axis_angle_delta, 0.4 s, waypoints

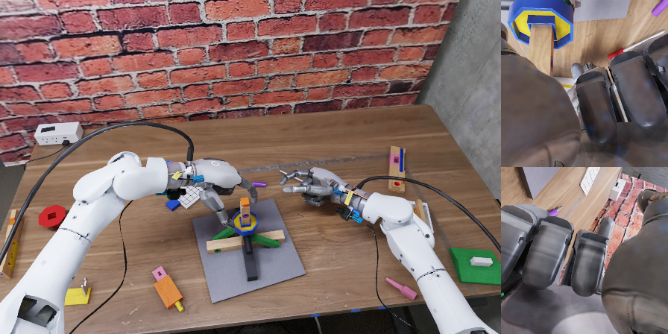R 584 -111 127, -6 98 -17, -86 4 52, 32, tips -58 -145 231, -56 -185 231, -26 -147 132, -5 -150 127, 11 -158 120. L 504 25 160, -18 -17 -97, 71 -70 -1, 73, tips -84 127 218, -83 213 217, -34 149 119, -14 153 120, 4 157 115. Camera 41 66 873, 64 -10 -76, -15 -99 0

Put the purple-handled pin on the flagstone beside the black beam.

right position: 4.5 2.0 -3.7; rotation: -0.92 -0.40 0.03 26.3; gripper: 3.3; middle: 0.0 0.0 0.0; ring: 0.0 0.0 0.0; little: 0.0 0.0 0.0
left position: 0.0 0.0 0.0; rotation: 0.13 -0.29 0.95 0.1; gripper: 7.6; index: 0.0 0.0 0.0; middle: 0.0 0.0 0.0; little: 0.0 0.0 0.0
